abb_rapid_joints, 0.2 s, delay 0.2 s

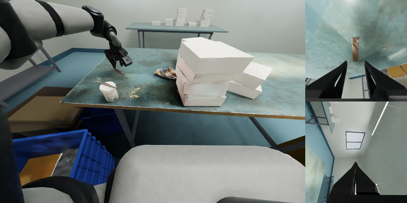R joints -79 72 -38 -97 -19 39 -18, 590 -445 474, 87 -44 23, -17 16 97, 0. L joints -90 39 -74 -61 -15 -28 -74, 604 269 44, 20 21 -96, -73 68 -1, 45. Torso joints 320. Base. Camera 64 62 304, 69 -1 -73, 0 -100 2
T_ROB_R: MoveAbsJ [-79.1,72.1,-38.2,-97.1,-18.5,39.4,-18.1], vmax, fine, tool0;
T_ROB_R: g_MoveTo 0.0;
T_ROB_L: MoveAbsJ [-89.5,39.5,-74.0,-60.7,-14.8,-27.7,-74.1], vmax, fine, tool0;
T_ROB_L: g_MoveTo 45.5;
Set_torso [320.0];
Set_base [0.0,0.0,0.0];

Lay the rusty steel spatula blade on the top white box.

T_ROB_L: MoveAbsJ [-88.7,39.4,-74.7,-60.9,-15.7,-27.4,-72.6], vmax, fine, tool0;
T_ROB_L: g_MoveTo 45.7;
